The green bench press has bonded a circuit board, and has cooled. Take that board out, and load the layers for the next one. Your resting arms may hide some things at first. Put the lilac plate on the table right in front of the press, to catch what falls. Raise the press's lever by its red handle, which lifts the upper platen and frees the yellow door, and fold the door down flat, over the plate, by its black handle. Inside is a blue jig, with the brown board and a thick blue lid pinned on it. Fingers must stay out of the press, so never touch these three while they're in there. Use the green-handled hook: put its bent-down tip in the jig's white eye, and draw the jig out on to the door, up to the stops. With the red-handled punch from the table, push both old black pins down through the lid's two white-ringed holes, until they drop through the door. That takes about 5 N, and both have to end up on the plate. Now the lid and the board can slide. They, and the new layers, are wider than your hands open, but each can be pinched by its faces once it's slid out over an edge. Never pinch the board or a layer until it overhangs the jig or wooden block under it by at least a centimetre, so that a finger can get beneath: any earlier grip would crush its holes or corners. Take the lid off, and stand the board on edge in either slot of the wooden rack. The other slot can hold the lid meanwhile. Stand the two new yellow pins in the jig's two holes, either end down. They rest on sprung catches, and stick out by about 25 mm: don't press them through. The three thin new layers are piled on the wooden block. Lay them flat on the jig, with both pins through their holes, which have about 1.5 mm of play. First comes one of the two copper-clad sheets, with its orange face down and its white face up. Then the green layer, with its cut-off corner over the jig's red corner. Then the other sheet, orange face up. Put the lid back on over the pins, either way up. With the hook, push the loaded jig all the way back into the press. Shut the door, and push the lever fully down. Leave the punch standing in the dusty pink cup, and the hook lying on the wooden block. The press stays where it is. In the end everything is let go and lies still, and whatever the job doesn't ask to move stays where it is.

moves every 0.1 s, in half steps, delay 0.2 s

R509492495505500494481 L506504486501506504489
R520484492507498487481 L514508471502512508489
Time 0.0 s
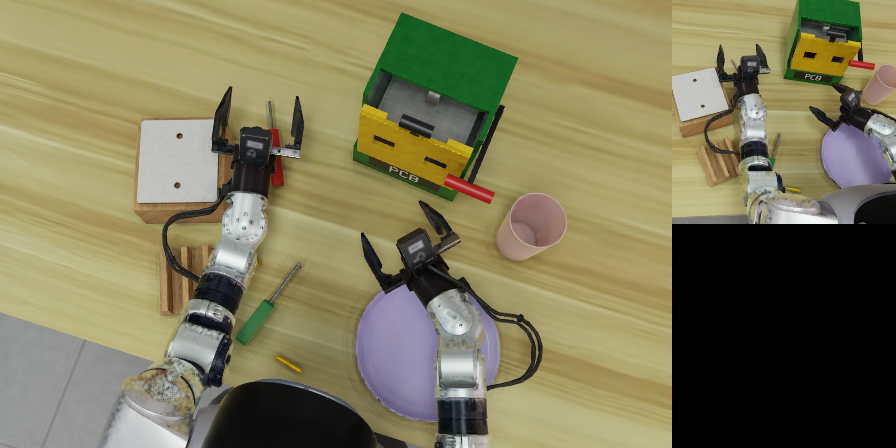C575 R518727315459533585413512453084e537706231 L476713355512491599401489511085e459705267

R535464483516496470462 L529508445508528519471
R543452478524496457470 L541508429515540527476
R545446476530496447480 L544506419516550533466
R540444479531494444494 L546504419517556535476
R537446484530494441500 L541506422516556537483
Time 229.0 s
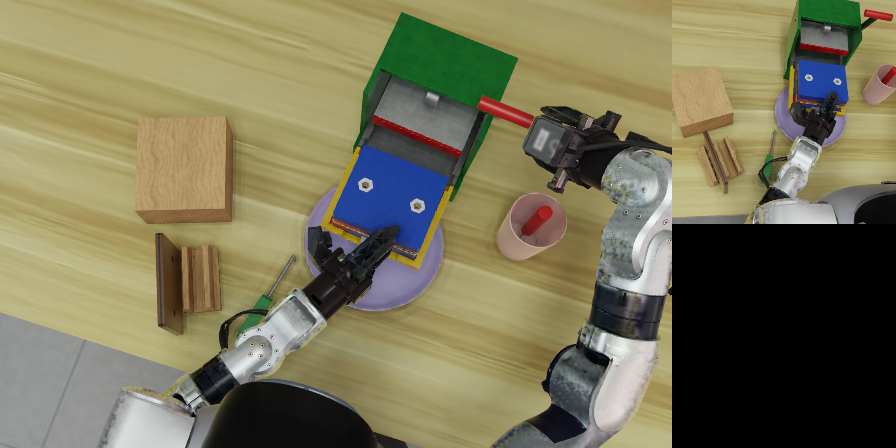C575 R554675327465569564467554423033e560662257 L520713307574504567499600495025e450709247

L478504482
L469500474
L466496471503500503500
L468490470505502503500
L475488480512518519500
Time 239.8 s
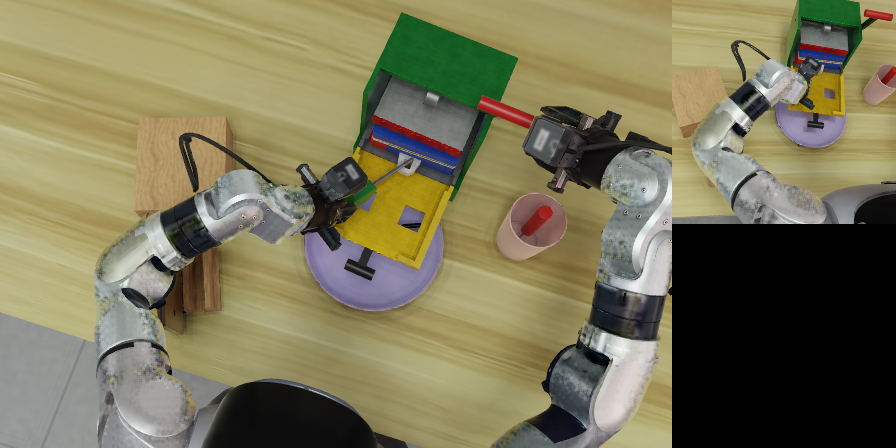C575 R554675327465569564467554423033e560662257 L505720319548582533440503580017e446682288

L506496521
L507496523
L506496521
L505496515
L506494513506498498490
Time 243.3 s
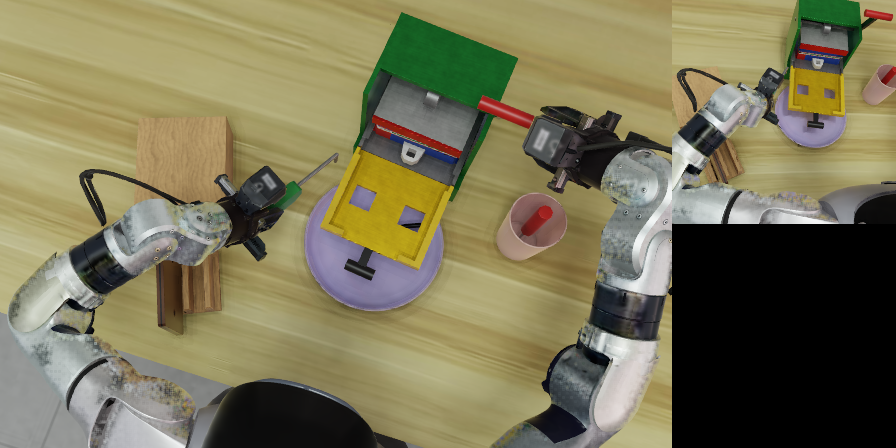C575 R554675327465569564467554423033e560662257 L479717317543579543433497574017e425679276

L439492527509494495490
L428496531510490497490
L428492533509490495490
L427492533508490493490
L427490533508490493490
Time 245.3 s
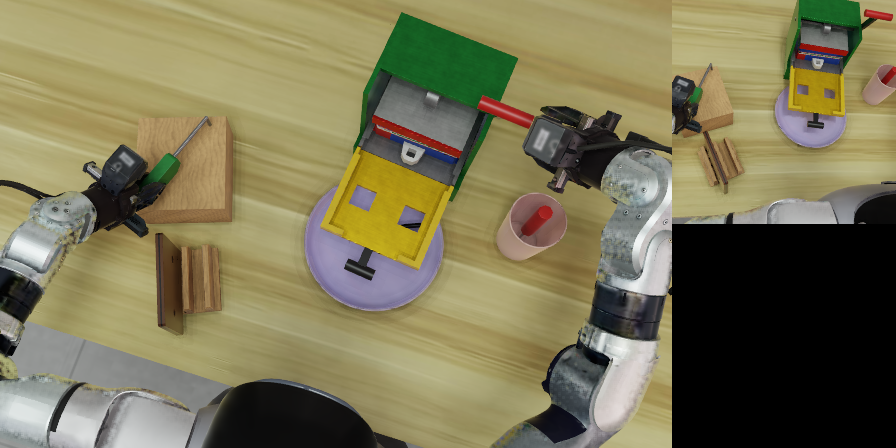C575 R554675327465569564467554423033e560662257 L442719326542572555420501560017e414668260

L495496504
L494496502
L496498501
hold
hold
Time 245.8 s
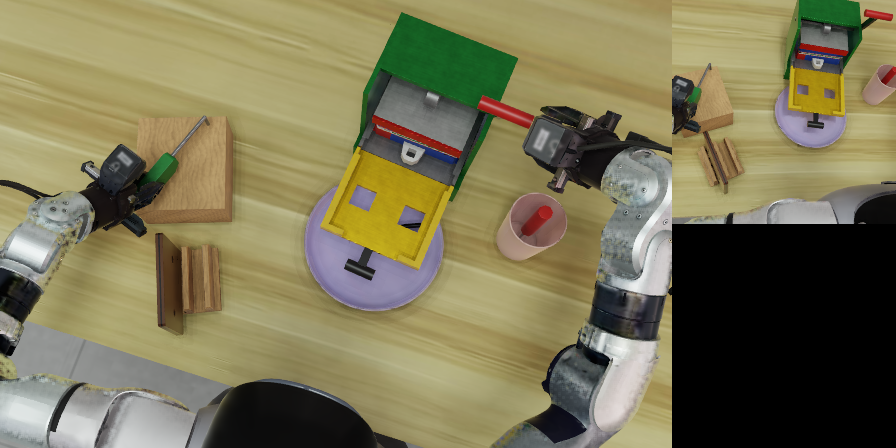C575 R554675327465569564467554423033e560662257 L441719326542572555420500560017e414668260

hold
L501502502498500501490
L501504502
L500514500496498501490
L499524498494498502490
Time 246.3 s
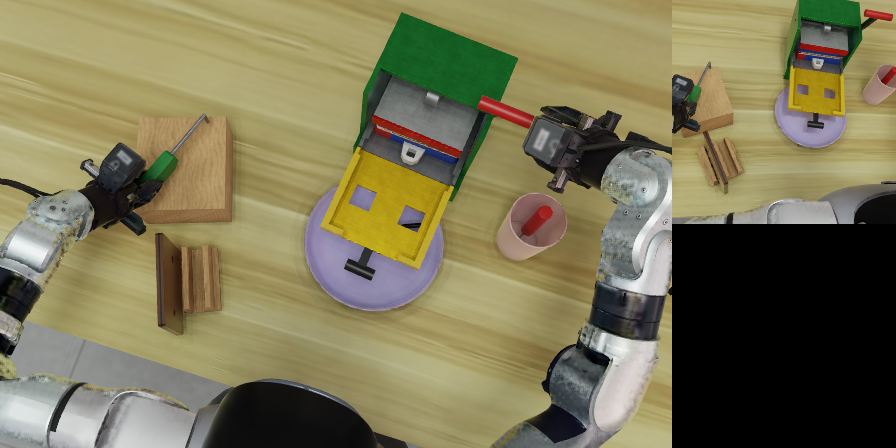C575 R554675327465569564467554423033e560662257 L441718327542572555420500561017e414668260

L500528500492498502490
L497532499491498505490
L497526497493498504490
L496518495
L499508496
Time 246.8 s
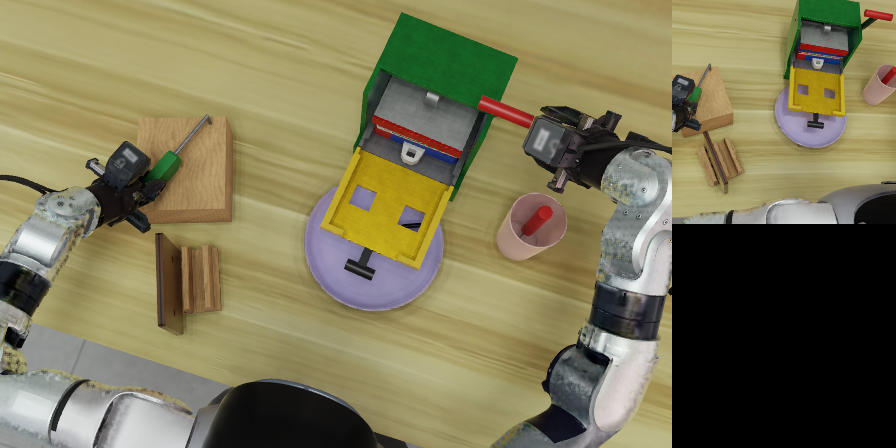C575 R554675327465569564467554423033e560662257 L441722328540574554420500560017e415670262

L501504497
L501504497497500499522
L501504497497500499522
L501504497497500499517
L501504497
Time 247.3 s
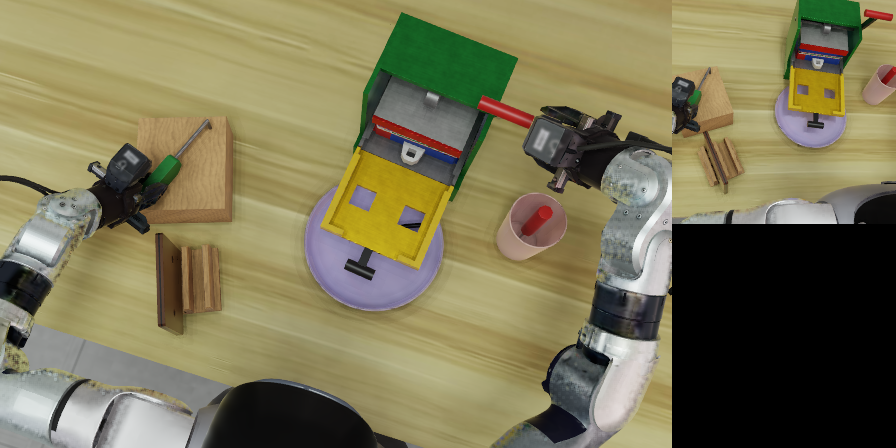C575 R554675327465569564467554423033e560662257 L441723327540575553420500560028e415671262

hold
hold
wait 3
L499494496
L496488495
L491472490
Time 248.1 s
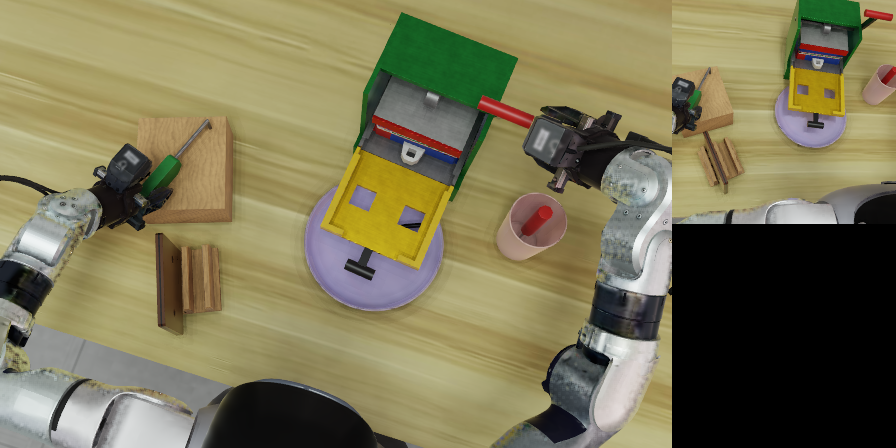C575 R554675327465569564467554423033e560662257 L441724327540576552420501559037e415671262

L491458486
L509440487501502489483
L528424496501502477483
L558434499502506474479
L577454497504510480487
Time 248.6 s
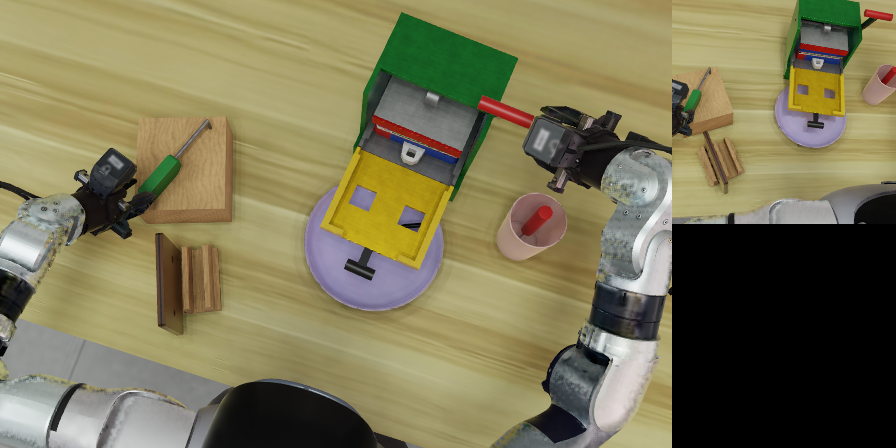C575 R554675327465569564467554423033e560662257 L438718323540577551419503559026e413665260

L589470496505512484494
L561484494503508489500
L557508482503508497500
L564518476508510504500
L580520473512516505500
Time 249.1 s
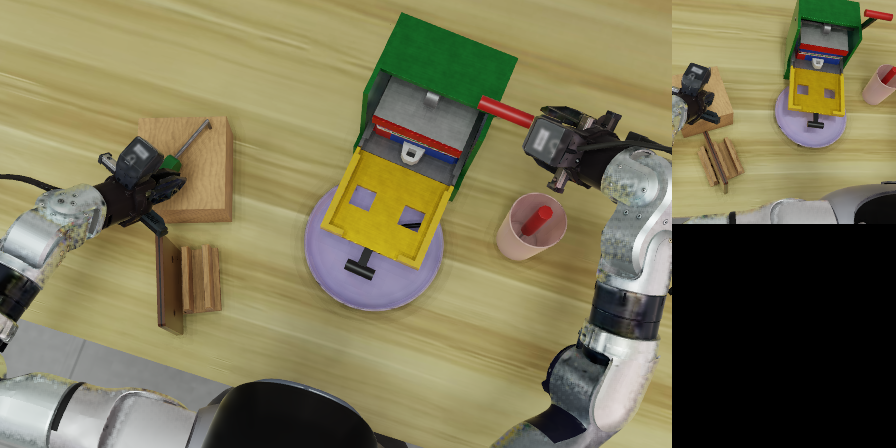C575 R554675327465569564467554423033e560662257 L452709323552569551424510564008e414663261

L554518479508512504500
L549526476509508503500
L555532475512508505500
L573534471518510503500
L552526480513508502500
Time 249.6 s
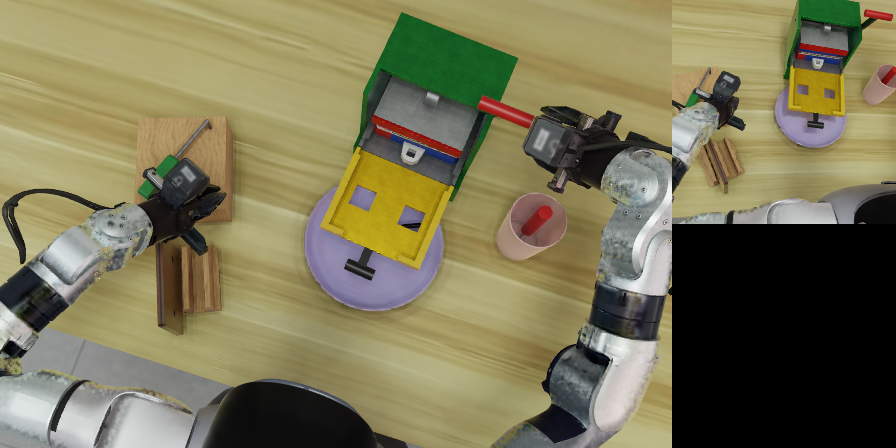C575 R554675327465569564467554423033e560662257 L465713319555566552429504570008e414670262

L549530476512506498500
L556534477513504496500
L569536472517504493500
L567536473518502490500
L563536472517500486500
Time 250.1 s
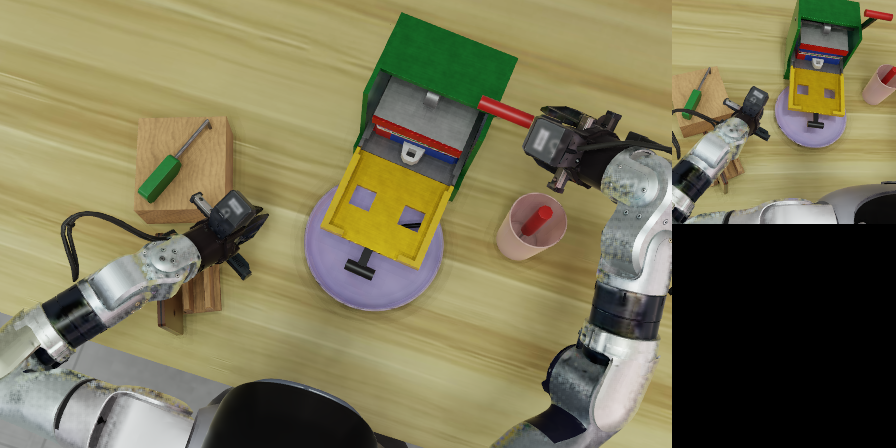C575 R554675327465569564467554423033e560662257 L478721315558560556431498573008e418681262

L554530477514498485500
L531522484508498493500
L527516487506498492500
L529514487505498490500
L531514484505498488500
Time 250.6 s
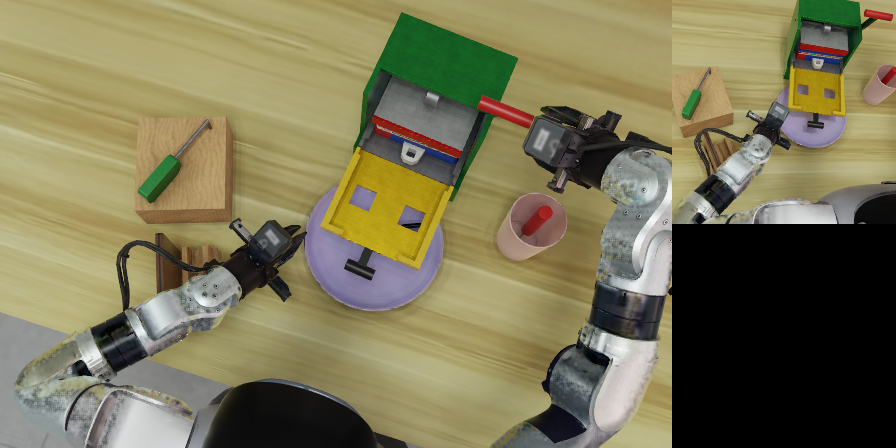C575 R554675327465569564467554423033e560662257 L489728311561549562430497571008e424693259

L525512486506500492500
L523510487504500492500
L521508487502500493500
L521506485502500493500
L521506485502500493500
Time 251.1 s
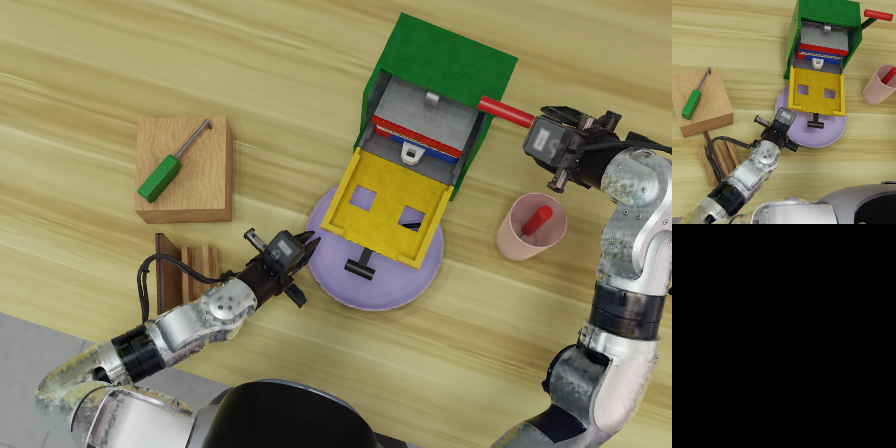C575 R554675327465569564467554423033e560662257 L494730310562543565428498570008e428698257

L521508485501500491500
L515504487500502494500
L511502488
L509498489
L509498489
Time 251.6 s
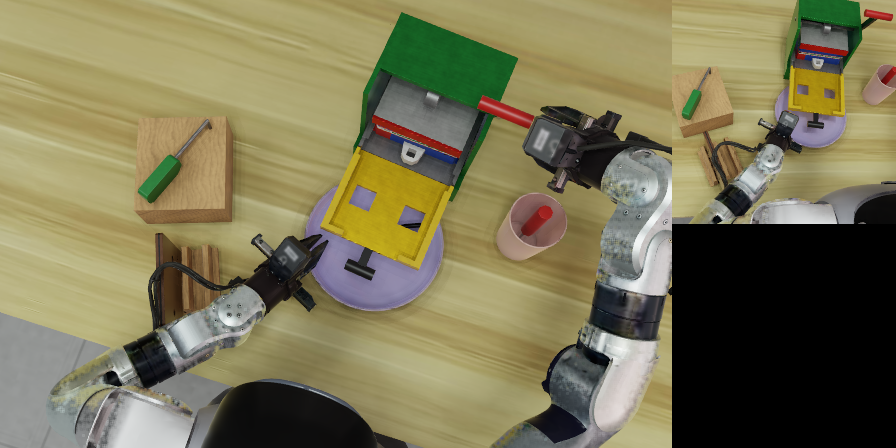C575 R554675327465569564467554423033e560662257 L496732309563540567427500568008e431700255

L512496490
L512496490
L508496491
L506496494
L503498497
hold
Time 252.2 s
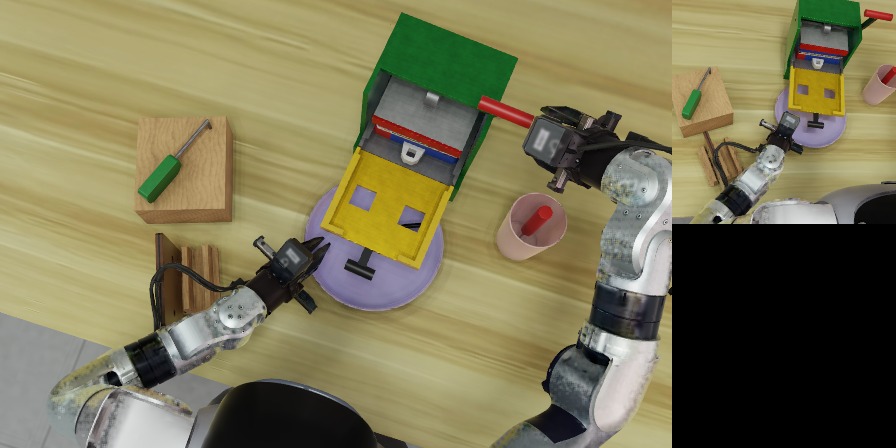C575 R554675327465569564467554423033e560662257 L497732308564540566428500569008e431700255

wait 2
L505502503
L508504506
L515510516
L518518524
L524522530
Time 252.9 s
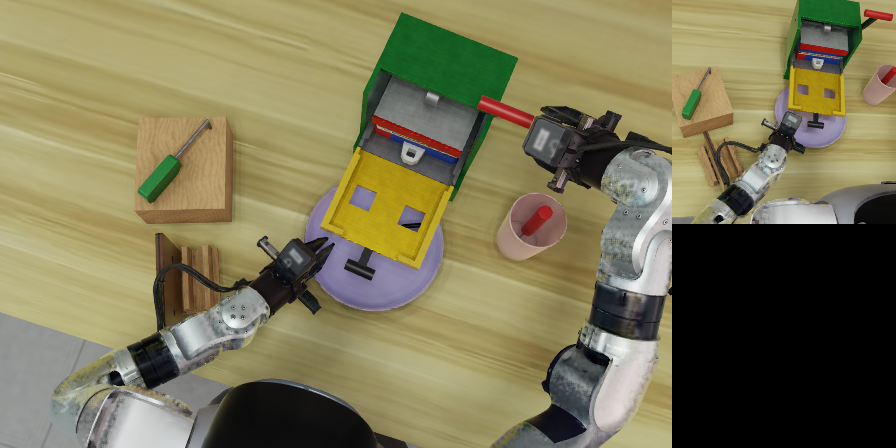C575 R554675327465569564467554423033e560662257 L499732309565539566428501570008e432701256

L525526532501500504500
L515518522
L504510511
L497498503
L499486503
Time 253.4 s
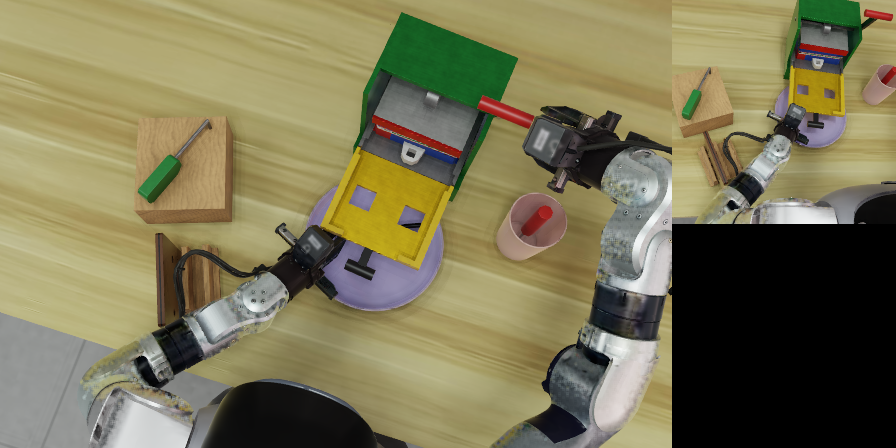C575 R554675327465569564467555423033e560662257 L504735314564539566428501570008e437703260

L497462499502500499500
L497444499
L502422506504498492500
L507408515507498489500
L510404524509498489500
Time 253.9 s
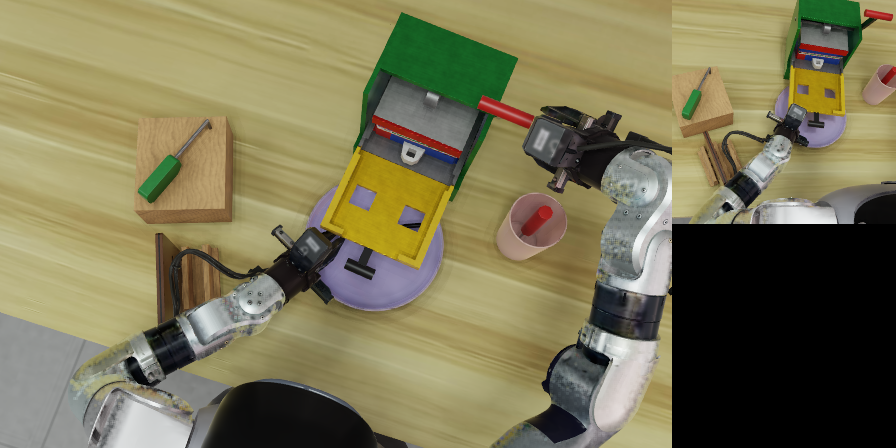C575 R554675327465569564467554423033e560662257 L503732311564542564429500571008e435701260

L514404531510498491500
L516410539510498491500
L516412543510498491500
L517422549508498493500
L518428553506496494500
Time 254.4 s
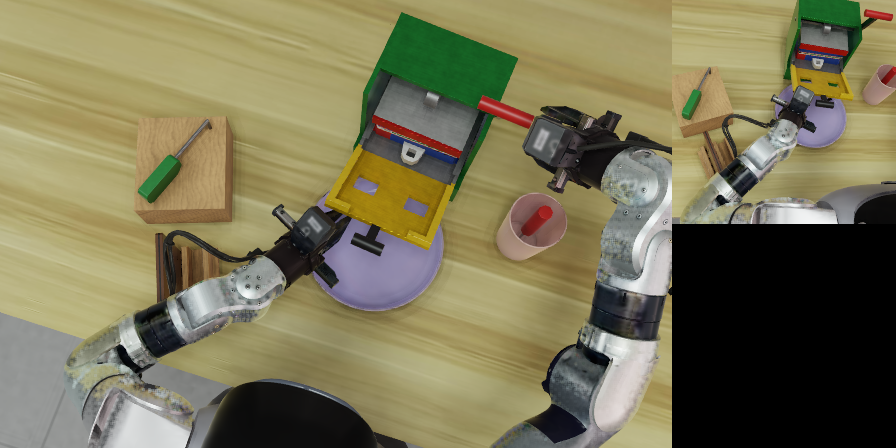C575 R554675327465569564467555423033e560662257 L505717315565538565429500571008e435699266

L520436559506496492500
L519444563504496492500
L521452567506496494500
L522458571506496494500
L516468558505496494500
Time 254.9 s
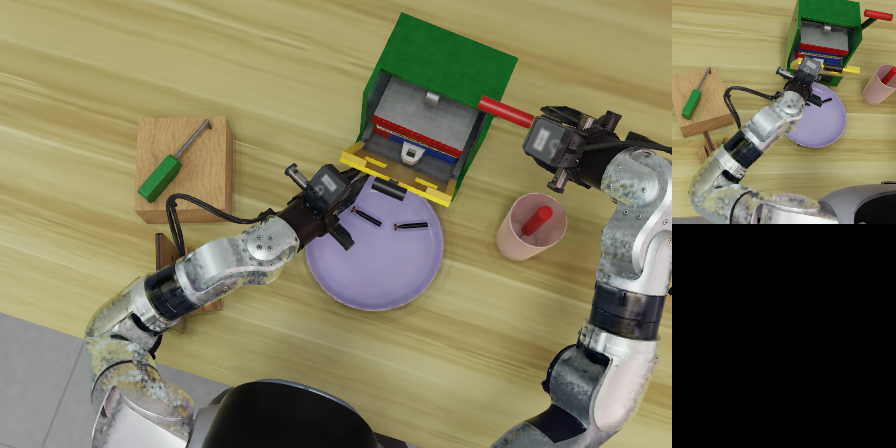C575 R554675327465569564467555423033e560662257 L510705325566535566429500571008e440696275

L508476548505496494500
L505478538505496494500
L505480538505496496500
L503482530506496498500
L498482521506496498500
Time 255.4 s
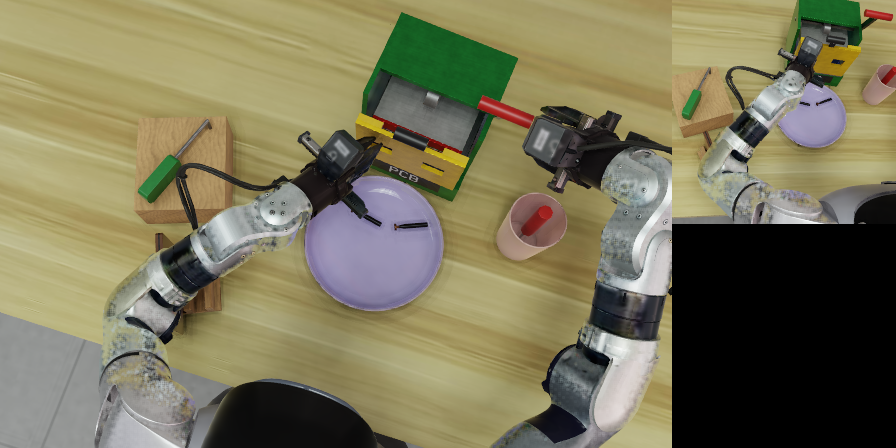C575 R554675327465569564467555423033e560662257 L514702334567533566430501571008e445693280

L496482516506496498500
L496482514506496498500
L493482511506496498500
L490480507506496498500
L480476498503496497500
L477478488
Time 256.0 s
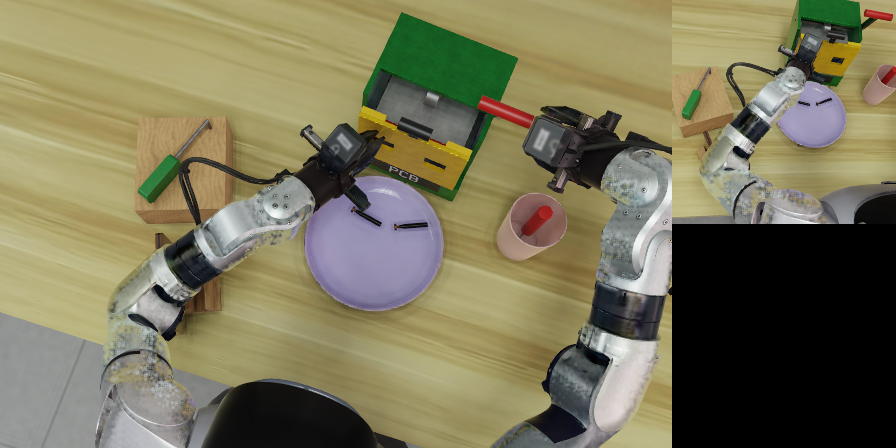C575 R554675327465569564467555423033e560662257 L514702335567532567429500571007e446693281

L483486484
L487488485
L488488487
L488490487
L488490489
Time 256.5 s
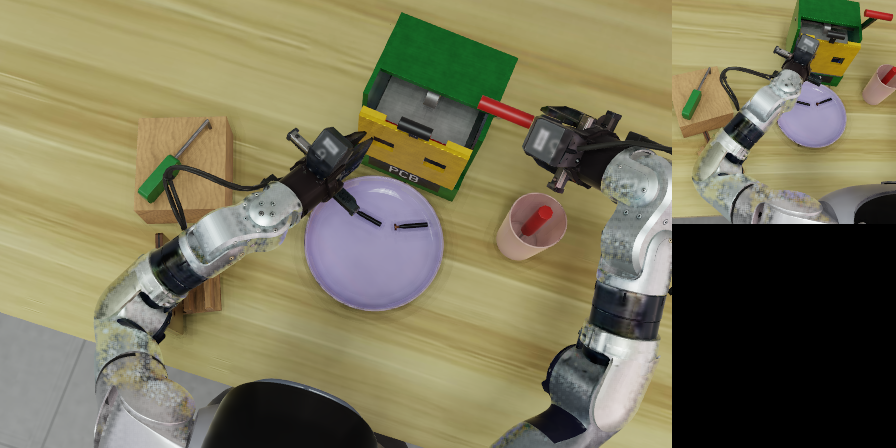C575 R554675327465569564467555423033e560662257 L510698333566530568428500570007e442693279

L486492490
L486492490
L489494493
L495494497
L496496501
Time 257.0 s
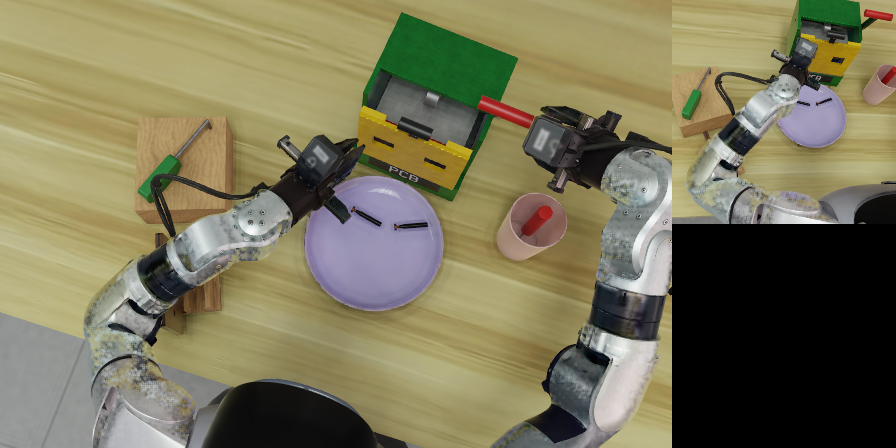C575 R554675327465569564467555423033e560662257 L508697330566530568428500570007e440693278

hold
hold
hold
hold
hold
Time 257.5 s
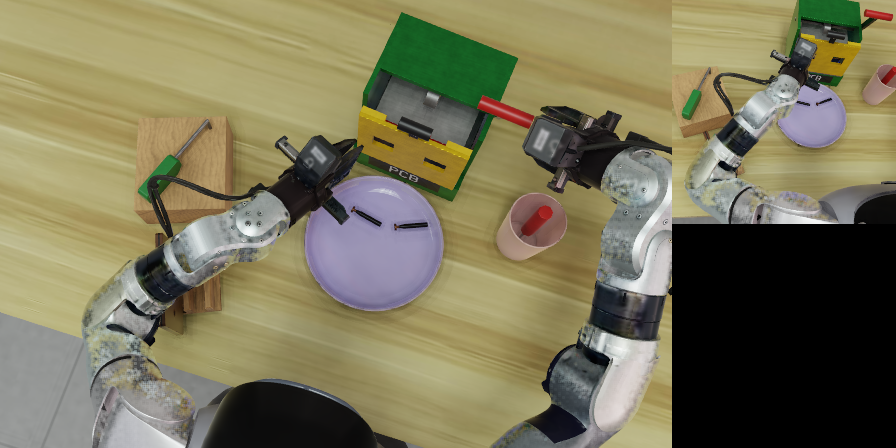C575 R554675327465569564467555423033e560662257 L507697330566530568428500570007e440693278

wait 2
L506502505
L509502510
L520508523
L527514533
R499504504 L528516535
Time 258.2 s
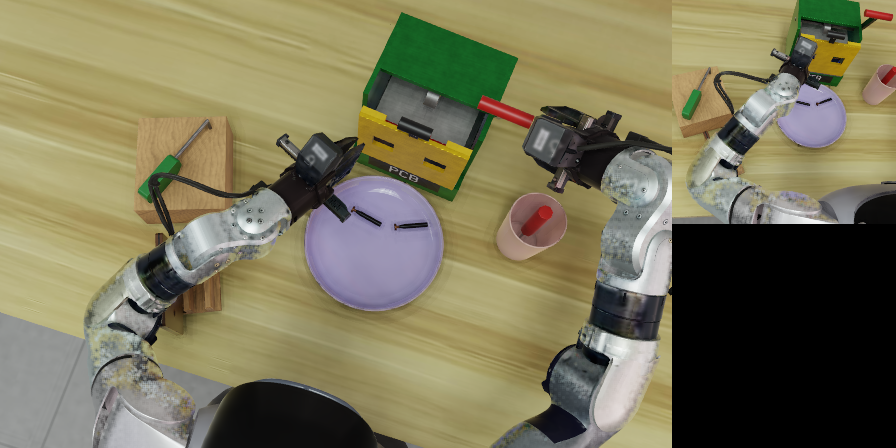C575 R554675327465569564467555423033e560662257 L508697331567530568428501570007e441692279

R496508508 L522518531
R490518516 L518514524
R486524523 L514510519
R485532528e489502512 L509504514
R500500500 L500500500500500500500
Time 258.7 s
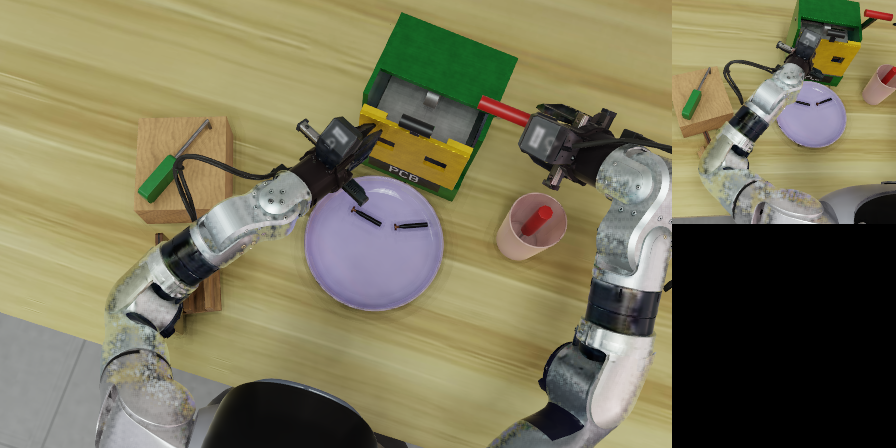C575 R553677329464568564467555423033e559662258 L514700336568531567429502571007e446692281

R500500500 L500500500500500500500
L496494501
R493506504 L500496500
hold
hold
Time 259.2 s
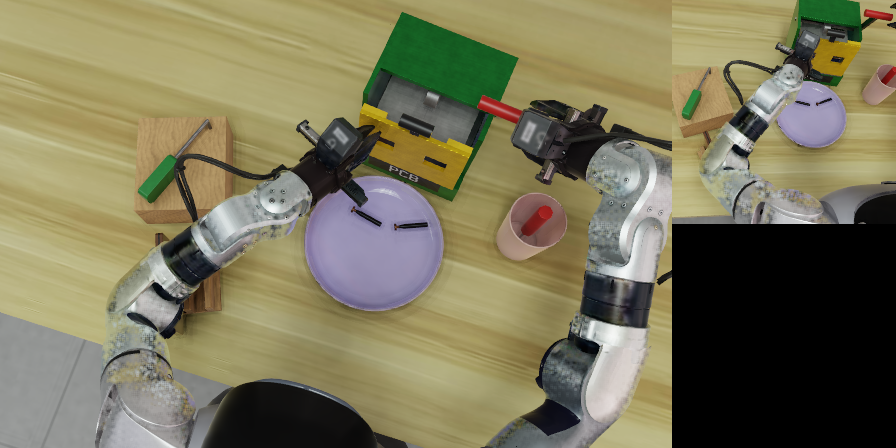C575 R552679330466569564467554423033e558662259 L513701336567533567429501570007e446692281

hold
R495504504 L497496497
R492506507 L491494492
R488516514 L480490481
R484524517 L472488471
R490518514 L460484458
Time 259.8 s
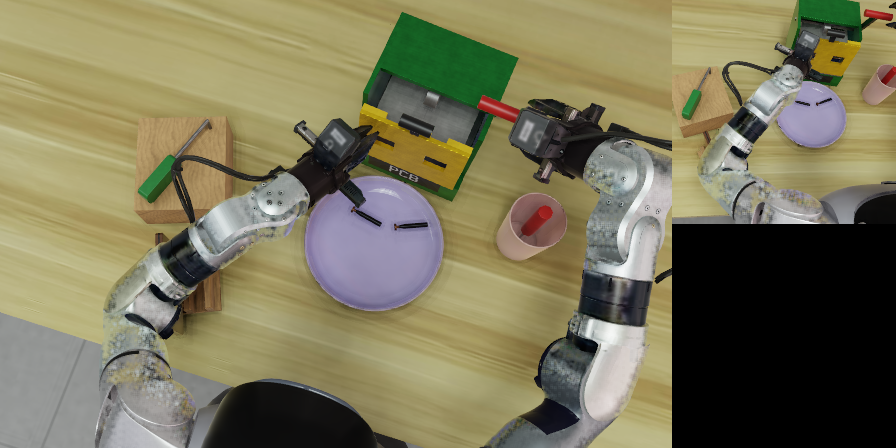C575 R552679331465569564467555423033e558662259 L512700336566532567428501570007e445692280

R500508506 L449482451503502495500
R503504501 L465486463
R500502500502500499491 L465482467503502497526
R497502497504500499491 L453484464502502499526
R496504495504500499495 L441490460501502502514
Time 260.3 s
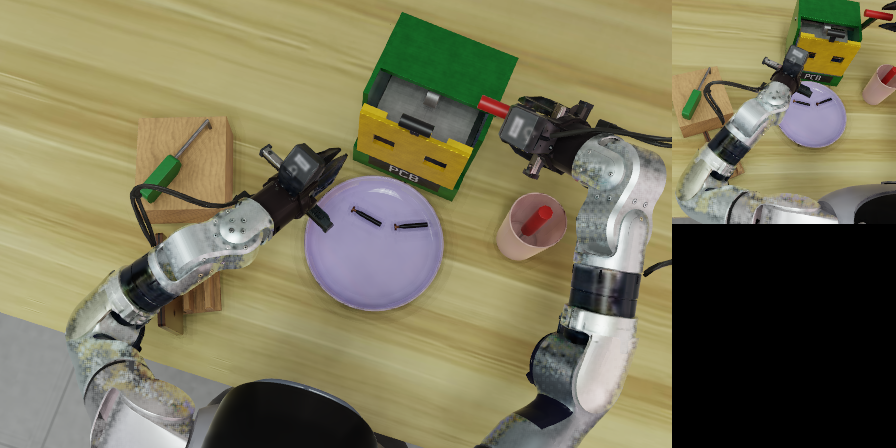C575 R550682333465568564466554423032e557663260 L502699328566532568428501570013e434692274

R499506490507502496500 L445486456499502498519
R495508485509502495500 L444482454499500496518
R493508485507500496500 L461484468499500496510
R490512482510500497500 L485484486
R488518476515500495500 L499490498
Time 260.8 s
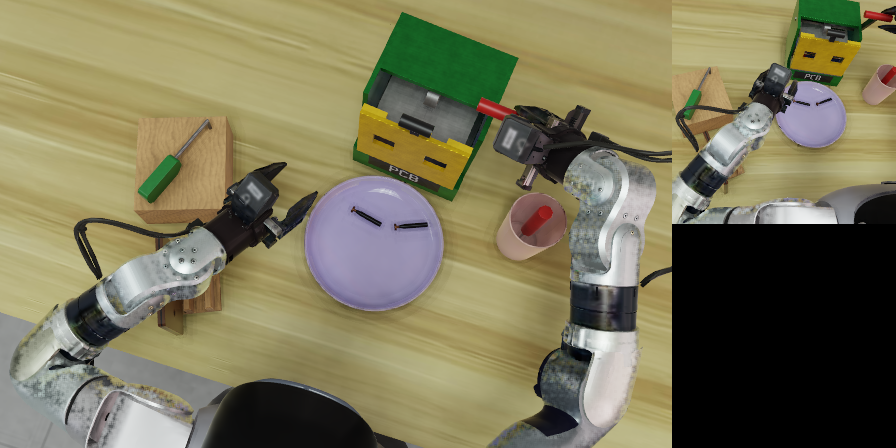C575 R549683332467565568468560427025e559667257 L489698319565534568428501569049e423689264

R484526469522498491500
R483532465526498488500 L497504499
R482540464533500486500 L497506499
R482546464538500482500 L497504499
R484550469540500481500
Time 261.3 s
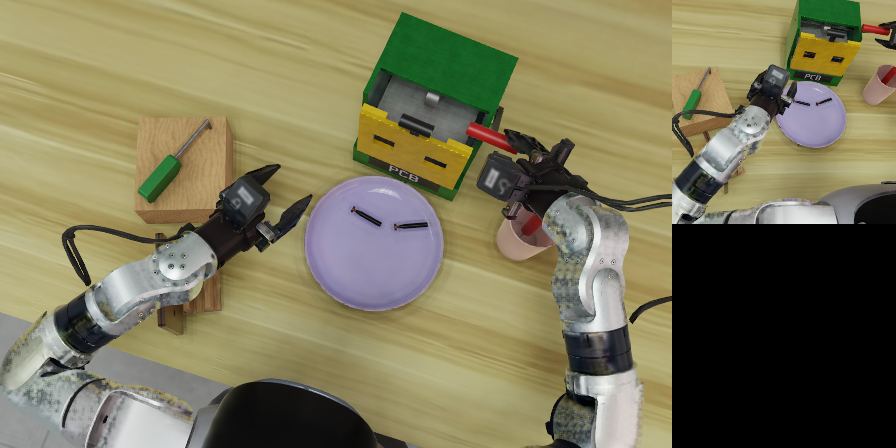C575 R547688326471555578472573438025e564674247 L488696318566532568428501570050e421687262

R488546474540500481500
R491530484527500487500
R493532490523498487500
R493534492522498489500
R495538491518498490500
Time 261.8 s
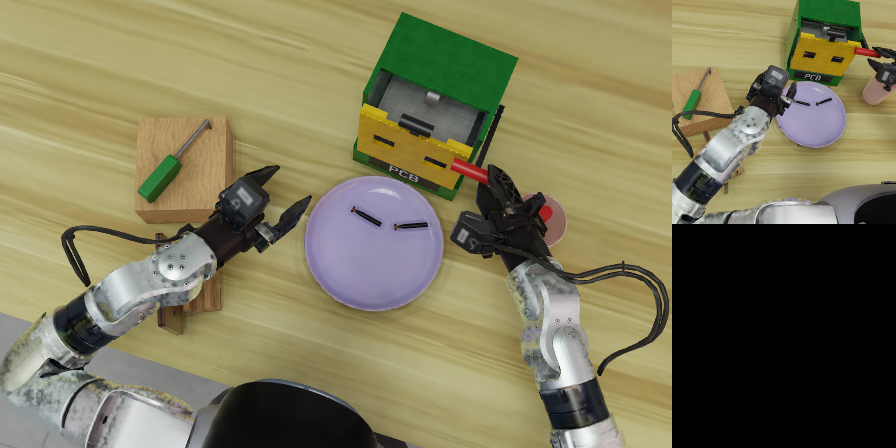C575 R545697321477536591480590460025e564684235 L488696318566532567428501570050e421687262

R497540490512498492500
R498536494510500493500
R500536494506500494500
R500530494
R501530491501500496500
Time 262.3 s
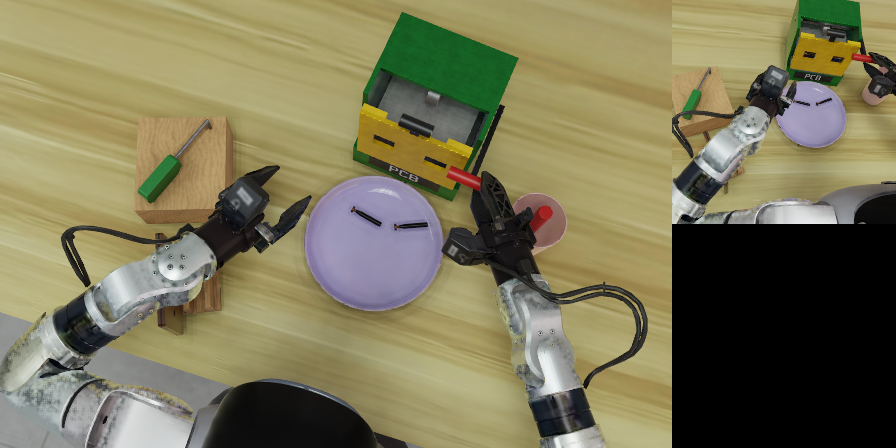C575 R544702321478522595486596475025e562687232 L488696318566533568428501570050e421687262

R501532491503502495500
R501536491505502494500
R502536493505500494500 Le495490504
R502530493 Le495490504
R502524493
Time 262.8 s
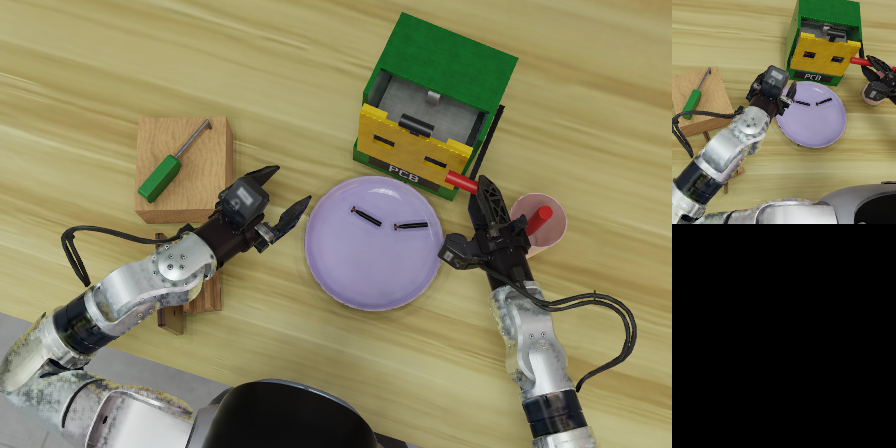C575 R544704321479516596490598482025e561689232 L488696318566532568428501570050e421687262

R502520493494502500500
R502520493494502500500
R502520493494502500500
R502516493
R503510495
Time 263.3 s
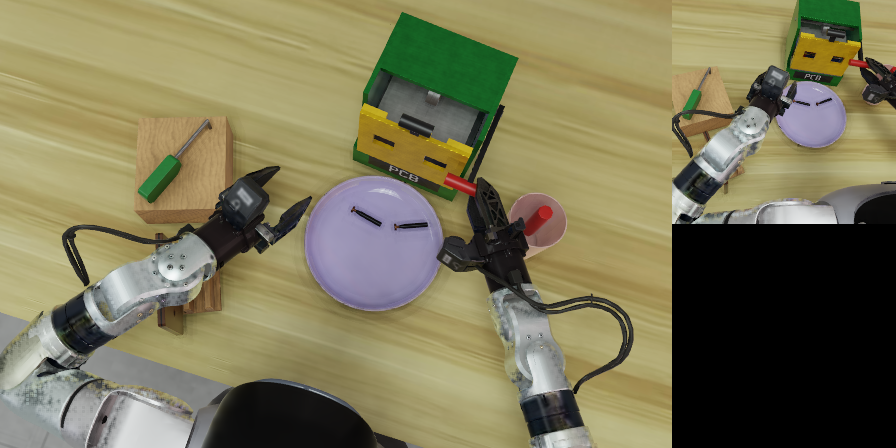C575 R544706321479515597490598483025e560690232 L488696317567533567429502570050e421686262

R503508495
R503508495
R501504496496500499508
R501502496494500500508
R504490486492500502505
R508478479493500504500
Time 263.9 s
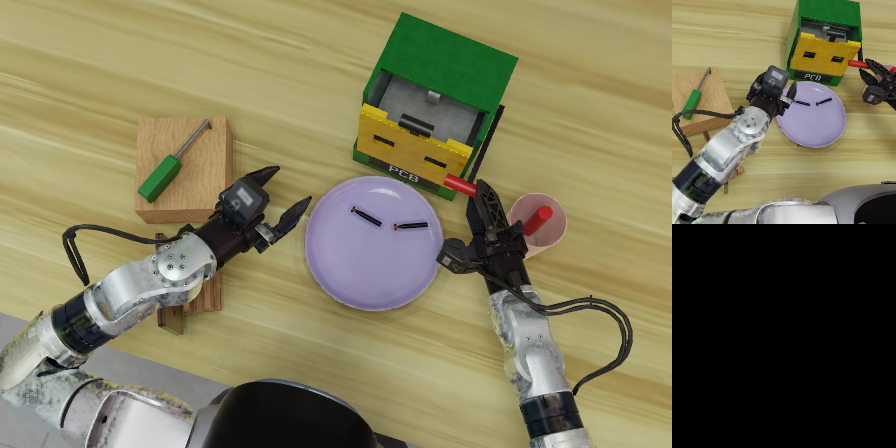C575 R544707320479517596491598481031e560690231 L488696317567533567429501570050e421686262

R511474461
R511474455
R507474456
R503470476507500502500
R504466484509500501500
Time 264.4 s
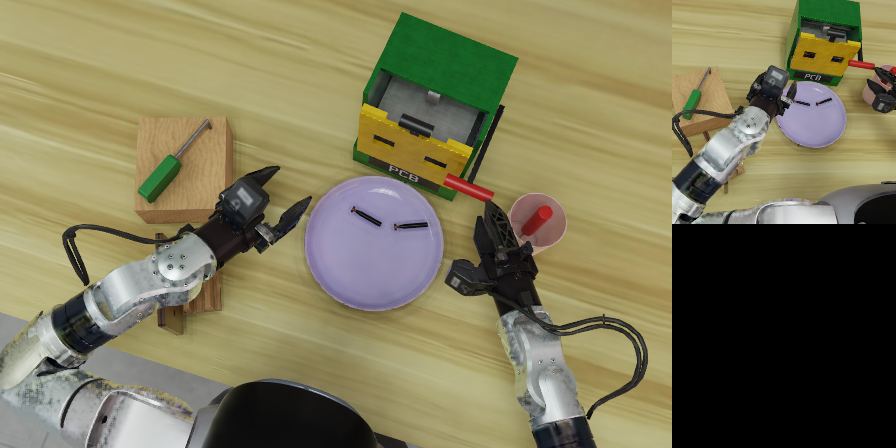C575 R546707312479524595490596473034e563687225 L488696317567533567429501570050e421686263

R505472484509500501500
R507474481507500502500
R504474484509500501500
R500474487509500501500
R501476489507500502500
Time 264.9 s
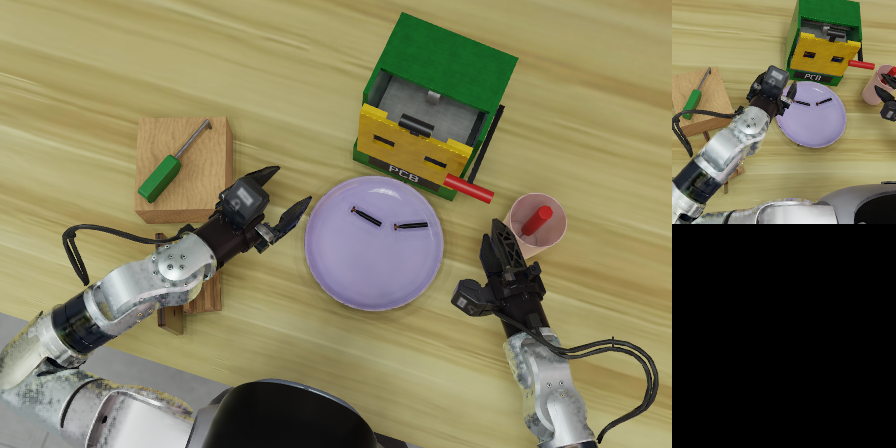C575 R547706306480524595490596474034e564684219 L488696317567533567429501570050e421686263

R503478491507500502500
R505478490507500502500
R502480493507500502500
R499480498506500500500
R499482503506500500500
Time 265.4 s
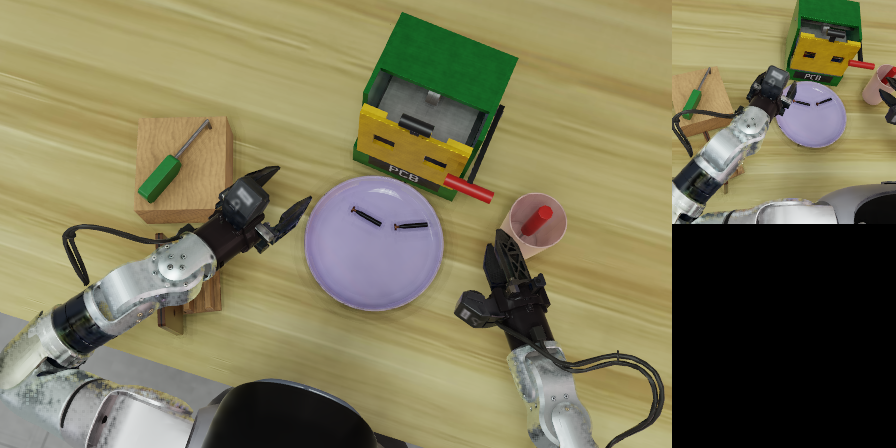C575 R548704303480523595489596474034e564682216 L488696317567533567429501570050e421686263

R501484504
R503486503
R501486504
R501488502
R501492502
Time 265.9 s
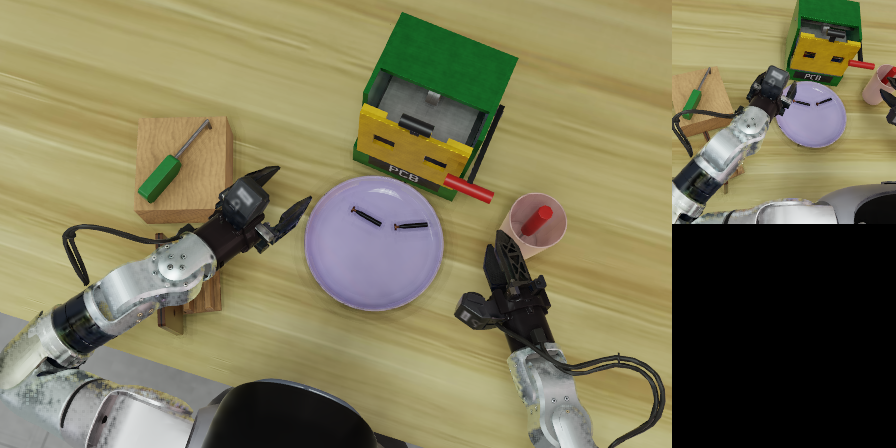C575 R548703303480522595489596476034e565682215 L488696317567533567429501570050e421686263

R501496502
hold
hold
hold
hold
